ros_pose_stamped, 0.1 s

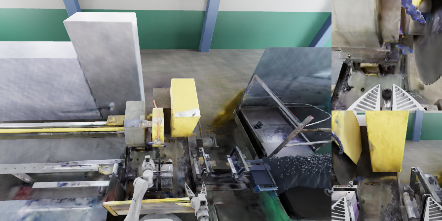R 334 -260 534, 92 0 -38, 0 -100 -1, 119. L 600 91 413, 76 7 -64, 8 -100 -1, 16. Camera -42 -15 1678, 70 -4 -71, -4 -100 2
right_pose: {position: {x: 0.3337, y: -0.2599, z: 0.5338}, orientation: {x: -0.831, y: 0.003, z: -0.556, w: 0.003}}
right_gripper: {position: 0.1191}
left_pose: {position: {x: 0.6005, y: 0.0914, z: 0.4126}, orientation: {x: -0.906, y: -0.034, z: -0.421, w: 0.021}}
left_gripper: {position: 0.0157}

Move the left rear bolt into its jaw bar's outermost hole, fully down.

left_pose: {position: {x: 0.6008, y: 0.0927, z: 0.4070}, orientation: {x: -0.905, y: -0.032, z: -0.424, w: 0.018}}
left_gripper: {position: 0.0104}
